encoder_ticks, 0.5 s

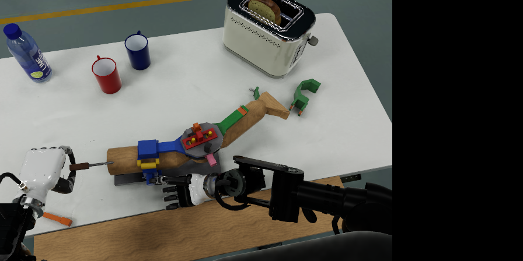R joints 51 -4 15 72 21 -25 -23, 384 94 76, 56 82 11, 16 2 -99, 19, tips -58 127 175, -65 171 193, -64 126 142, -82 132 131, -102 138 120. L joints -1 35 -80 -113 126 -24 17, 425 261 145, 26 -42 -87, 95 -4 31, 13, tips 20 128 183, 22 179 192, 28 136 142, 50 141 136, 71 145 129. Camera 98 30 867, 46 -8 -89, -17 -99 0
2626,1998,2218,2871,2284,1761,1792,19,-58,127,175,-65,171,193,-64,126,142,-82,132,131,-102,138,120,2038,2441,1139,766,3478,1773,2245,13,20,128,183,22,179,192,28,136,142,50,141,136,71,145,129

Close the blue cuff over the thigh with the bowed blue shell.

2651,2005,2236,2832,2331,1754,1721,0,-58,127,175,-65,171,193,-64,126,142,-82,132,131,-102,138,120,2038,2441,1139,766,3478,1773,2245,0,20,128,183,22,179,192,28,136,142,50,141,136,71,145,129
